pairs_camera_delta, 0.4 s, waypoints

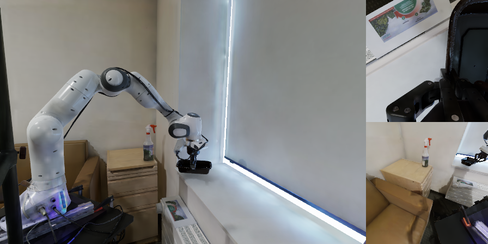R 62 283 1085, 2 94 35, 15 -35 92, 11. Camera 531, 2 -99 -12

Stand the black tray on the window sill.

position x=+42 y=+21 z=+8 rotation rx=-1.1 ry=+1.0 rz=+0.5 grip=-11
